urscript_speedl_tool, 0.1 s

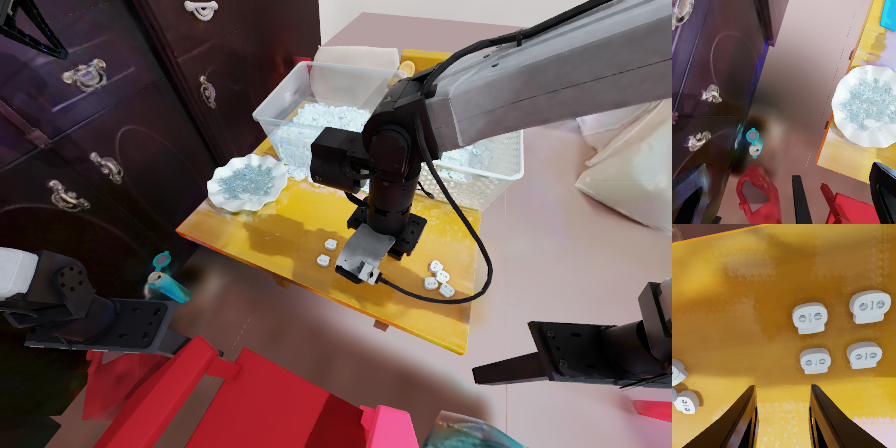R 71 374 211, 5 100 -1, -84 5 53, 34. L -429 113 384, 2 89 45, 100 1 -6, 98. Camera 425, -2 81 59, 100 2 0

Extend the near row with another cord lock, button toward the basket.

speedl(in_tool([-0.081, -0.164, 0.021, 0.08, -0.04, 1.40]), a=5) # right
rq_move(169) # right
speedl(in_tool([0.000, 0.000, 0.000, 0.00, 0.00, 0.00]), a=5) # left
rq_move(0) # left
